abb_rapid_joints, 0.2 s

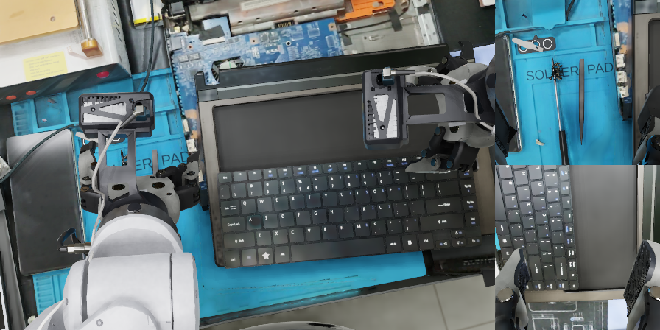R joints -23 -25 17 -110 -19 -34 60, 359 -184 145, 3 43 -90, 98 -17 -4, 82. L joints 69 -64 -39 -118 83 48 -76, 383 103 104, 61 -1 -79, -11 -99 -8, 104. Camera 239 13 896, 15 -3 -99, -18 -98 0
T_ROB_R: MoveAbsJ [-23.4,-24.8,16.9,-110.4,-19.3,-34.4,59.7], vmax, fine, tool0;
T_ROB_R: g_MoveTo 82.4;
T_ROB_L: MoveAbsJ [68.9,-63.6,-38.8,-118.3,83.4,47.9,-75.8], vmax, fine, tool0;
T_ROB_L: g_MoveTo 103.8;

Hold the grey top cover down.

T_ROB_R: MoveAbsJ [-23.4,-23.7,17.3,-111.2,-19.1,-34.1,59.3], vmax, fine, tool0;
T_ROB_R: g_MoveTo 120.6;
T_ROB_L: MoveAbsJ [70.2,-63.6,-39.9,-119.1,83.3,47.4,-74.7], vmax, fine, tool0;
T_ROB_L: g_MoveTo 120.6;
